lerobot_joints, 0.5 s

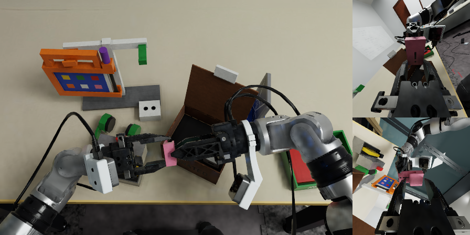R joints -58 -54 41 13 -76 -66 -47, 257 -15 212, -15 98 -10, -50 1 86, 45. L joints -32 46 -39 6 -38 -31 -47, 272 6 177, 12 -99 9, -86 -16 -49, 35. Camera 78 -9 677, 46 -1 -89, -1 -100 0
{"right_j1.pos": -57.6, "right_j2.pos": -53.8, "right_j3.pos": 41.1, "right_j4.pos": 12.9, "right_j5.pos": -76.4, "right_j6.pos": -65.6, "right_j7.pos": -47.1, "right_grip.pos": 55, "left_j1.pos": -32.5, "left_j2.pos": 45.6, "left_j3.pos": -39.4, "left_j4.pos": 5.8, "left_j5.pos": -37.6, "left_j6.pos": -31.1, "left_j7.pos": -47.1, "left_grip.pos": 43}

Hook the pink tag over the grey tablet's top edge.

{"right_j1.pos": -57.7, "right_j2.pos": -60.7, "right_j3.pos": 43.2, "right_j4.pos": 21.3, "right_j5.pos": -81.3, "right_j6.pos": -70.9, "right_j7.pos": -64.5, "right_grip.pos": 44, "left_j1.pos": -30.0, "left_j2.pos": 44.3, "left_j3.pos": -37.8, "left_j4.pos": 8.3, "left_j5.pos": -37.8, "left_j6.pos": -31.6, "left_j7.pos": -42.4, "left_grip.pos": 0}
